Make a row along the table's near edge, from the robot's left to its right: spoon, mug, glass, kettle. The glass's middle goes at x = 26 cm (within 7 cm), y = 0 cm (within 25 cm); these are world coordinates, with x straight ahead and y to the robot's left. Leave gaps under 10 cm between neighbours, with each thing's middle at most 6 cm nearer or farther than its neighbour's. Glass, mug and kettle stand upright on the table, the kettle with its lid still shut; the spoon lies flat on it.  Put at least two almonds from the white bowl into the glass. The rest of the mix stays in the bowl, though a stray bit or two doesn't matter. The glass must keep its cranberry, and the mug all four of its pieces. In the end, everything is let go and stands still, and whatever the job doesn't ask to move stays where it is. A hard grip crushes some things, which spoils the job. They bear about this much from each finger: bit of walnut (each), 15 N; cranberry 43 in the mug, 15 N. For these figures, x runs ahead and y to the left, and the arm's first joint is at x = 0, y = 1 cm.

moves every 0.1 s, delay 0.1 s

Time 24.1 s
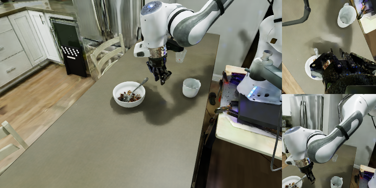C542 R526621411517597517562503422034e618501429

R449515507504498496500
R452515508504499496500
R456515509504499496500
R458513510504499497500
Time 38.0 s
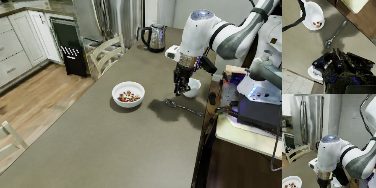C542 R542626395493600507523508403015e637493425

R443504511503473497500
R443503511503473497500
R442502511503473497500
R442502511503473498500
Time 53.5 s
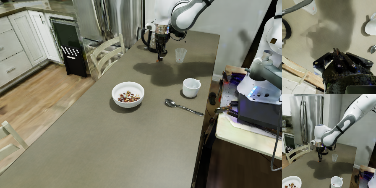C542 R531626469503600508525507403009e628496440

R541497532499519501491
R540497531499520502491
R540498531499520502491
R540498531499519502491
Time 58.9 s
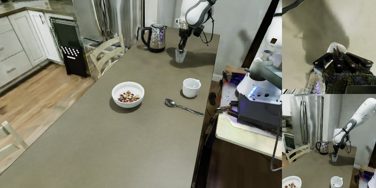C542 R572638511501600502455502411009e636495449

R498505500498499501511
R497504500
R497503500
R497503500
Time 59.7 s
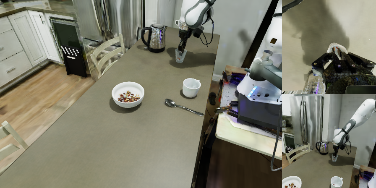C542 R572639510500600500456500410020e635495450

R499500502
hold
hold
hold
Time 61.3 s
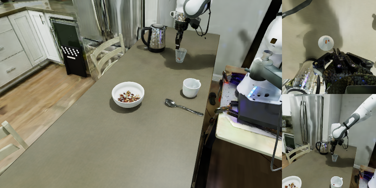C542 R562624503500600501465500406012e642493443

R479497461502497495500
R478497463502497495500
R477498464503497495500
R476499464503497495500
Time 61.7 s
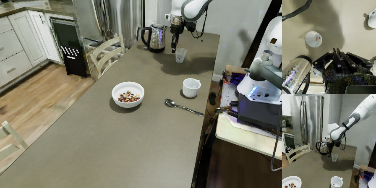C542 R553624489501600501471501404012e640493441

R476500465503497494500
R476500465503497494500
R475500466503498494500
R474500466503498495500
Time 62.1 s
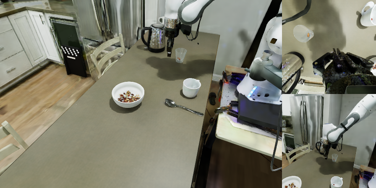C542 R545624477503600502475503403012e636493439

R474500466503497495500
R474500466503497495500
R474500466504497495500
R474500466504497495500
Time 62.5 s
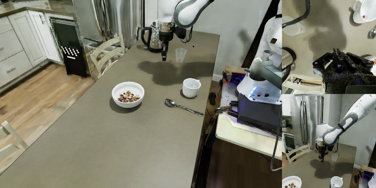C542 R536624466505600502480503402012e631495439

R474500466504497495500
R473500467504498495500
R473500467504498495500
R472501467504498495500
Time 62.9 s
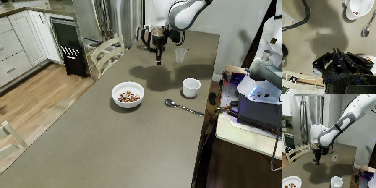C542 R527624454506600503484504401012e625497438

R472501467504497495500
R472501467505497496500
R472501467505497496500
R472500467505498496500
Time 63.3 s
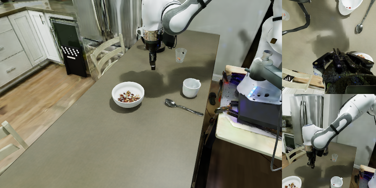C542 R520624444508600504489505401012e620500437

R471500467505498496500
R470500468505498496500
R470500468505497496500
R470500468505497496500
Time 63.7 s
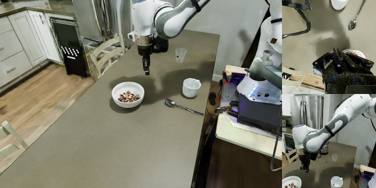C542 R510625432509599505494506400012e612505435

R470500468505498496500
R469500468505498496500
R469506469505497496500
R470511470506497497500
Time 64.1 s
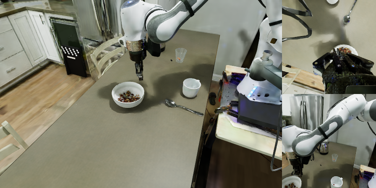C542 R503625422511599506498506400012e605510433

R478510480506498497500
R486517488505500498500
R491520496505501498500
R495521500505502499500
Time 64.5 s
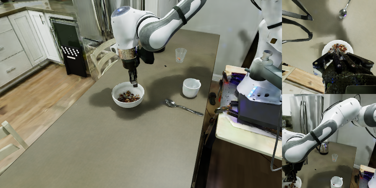C542 R496628413513599507503507400012e598517430

R496517501505502499500
R497514501505502500500
R496511501505502501500
R497510502505502502500
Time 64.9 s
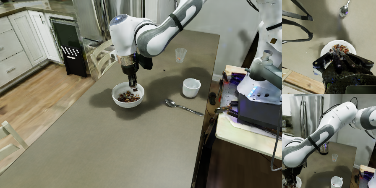C542 R496635413515599507503507400012e594521430

R497509502504502502500
R497509503504502502500
R498509503504502502500
R498509504505502502500
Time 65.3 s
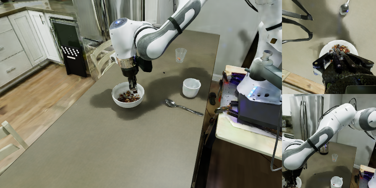C542 R496638412515599507503507400012e593522430

R499507504505502502500
R499504504505501502500
R499501504505501502500
R499499504504501502500
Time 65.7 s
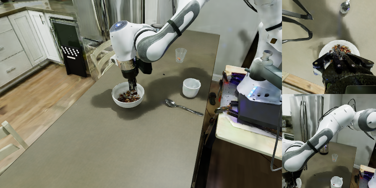C542 R496640412515599507503507400012e592523430

R499499504504501502500
R499499504504501502500
R500499503504501501500
R501499501503501501500
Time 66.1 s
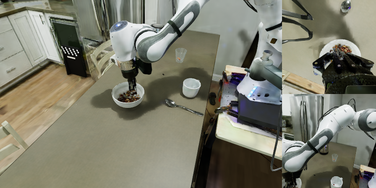C542 R495640413514599508502508400012e592523430

hold
hold
R502499501
R502499502
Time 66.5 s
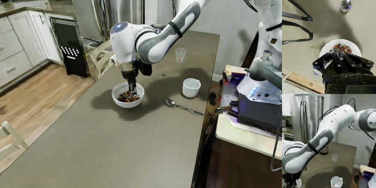C542 R495640413514598511501511401012e592523429

R502499501
R502498500
R501498500
R501498500
hold
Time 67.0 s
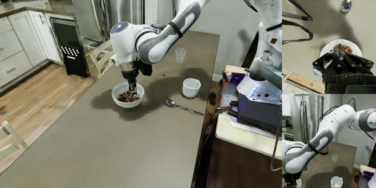C542 R495640413514598511501511401012e593523429

hold
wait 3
R504505499
R507510499
R508512499
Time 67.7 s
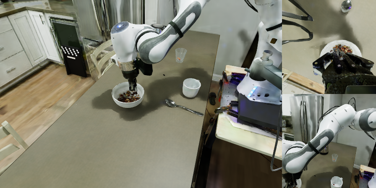C542 R496641413514598511501511401012e593522429

R507512499
R504510500
R501509501
R499507501
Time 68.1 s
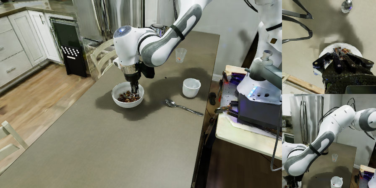C542 R498644413514598511502511401012e593522429

R498505501
R498504500500501500488
R497503500500501500488
R497503500500501500491
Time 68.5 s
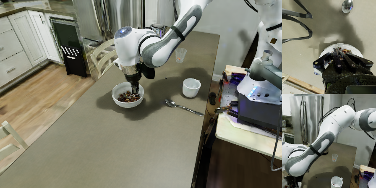C542 R498645413514598511502511401008e593522429

R497503500500500500494
R497503500500500500494
R497503500500500500494
R497503500
R497503500
R497503500
R497503500
R498495500
R499487499
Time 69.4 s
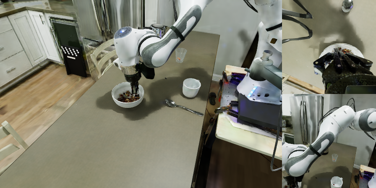C542 R498645413514598511501511401006e593523429

R500480499
R501473500
R504475500
R508478500
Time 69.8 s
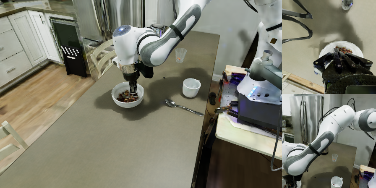C542 R495643413512599511501511401006e593523429

R510482500
R511485499
R511487499500500497494
R511487499500500497494
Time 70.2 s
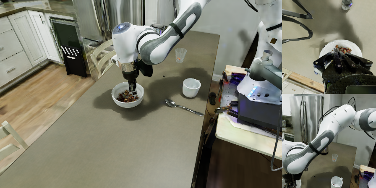C542 R495641413512599511501511401006e593522429

R510487499
R507490498
R506495499
R505500499
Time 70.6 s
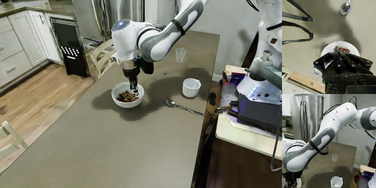C542 R496638413513598512501512401006e594521429

R504503499
R503504499
R501502500
hold
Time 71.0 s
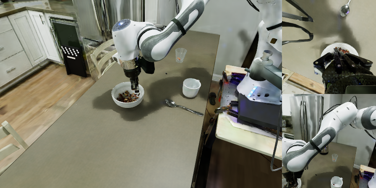C542 R498638413515598511501511401006e595520429

R498500500
R497500500
R497500499
R498500499
R498500499
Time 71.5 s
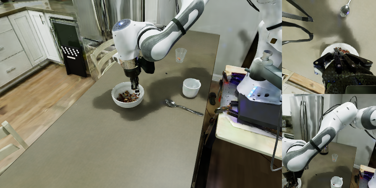C542 R498638413515598511501511401006e595520429

R498501499
hold
hold
hold
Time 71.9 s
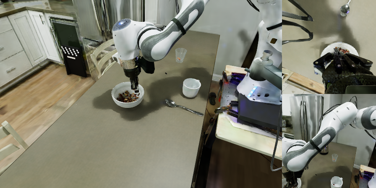C542 R498638413514598511501511401006e595520429

hold
R493500494
R487500487
R479500480
R472501475
R472507475
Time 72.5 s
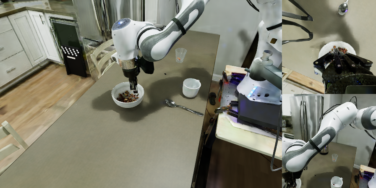C542 R496637411513599510502510401006e595520429

R474512478502501498494
R480518485502502497494
R486521492502503497494
R491517497503503497514
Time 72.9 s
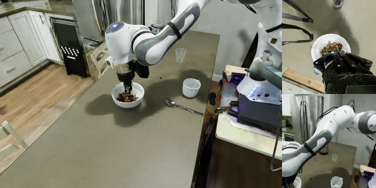C542 R490639404511599509504509400006e590526426

R493512500503503498510
R495506500503503498509
R495503500503503498500
R496502500503503498500
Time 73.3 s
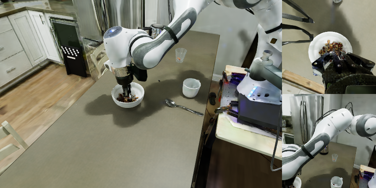C542 R489642403512599508504508400017e589529426

R497502500503503498500
R496503500503502499500
R495502501
R496501501
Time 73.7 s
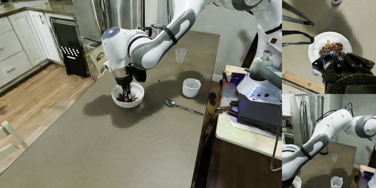C542 R489642403514599510502509400016e588531425

R497501501
R498501502
R499501502
R501491503
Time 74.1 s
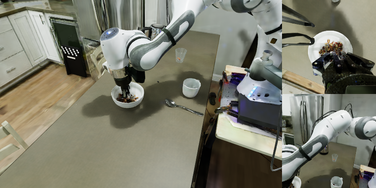C542 R488642403514598510501510401016e587532424

R502482503
R507482510501502499500
R512483515501504497500
R515486518502505496500
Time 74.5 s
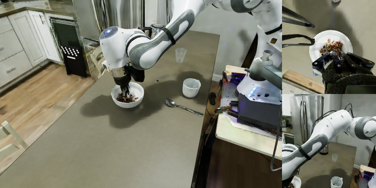C542 R487641404514598511500511401016e587532424

R516489518501505497500
R514493514500504497500
R514495511500504497500
R515497509500504497500
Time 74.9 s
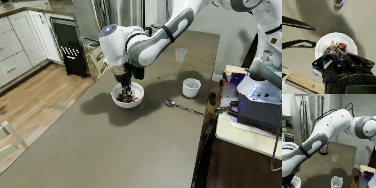C542 R489640408517598513497514401016e587531425

R514498508499504497500
R514500508499504497500
R513500507499503497500
R511500504498503498500
